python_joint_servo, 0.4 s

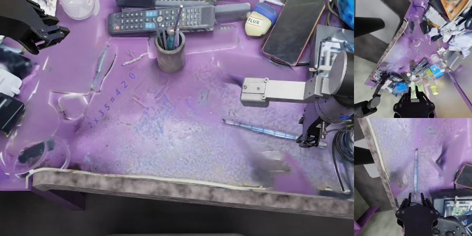R joints 67 57 -88 -102 9 57 62, 377 -238 58, 0 0 -100, 97 -25 0, 31. L joints -138 56 129 -105 86 -55 25, 434 159 343, 30 -41 -86, 80 60 -1, 15. Camera 151 9 851, 30 -1 -95, -1 -100 1
right.servo_j([1.164, 0.999, -1.529, -1.774, 0.155, 1.000, 1.079])
right.gripper.move(0.031)
left.servo_j([-2.415, 0.978, 2.255, -1.831, 1.508, -0.952, 0.429])
left.gripper.move(0.015)

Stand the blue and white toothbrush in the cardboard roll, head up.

right.servo_j([1.109, 0.979, -1.526, -1.742, 0.170, 0.980, 1.019])
left.gripper.move(0.014)
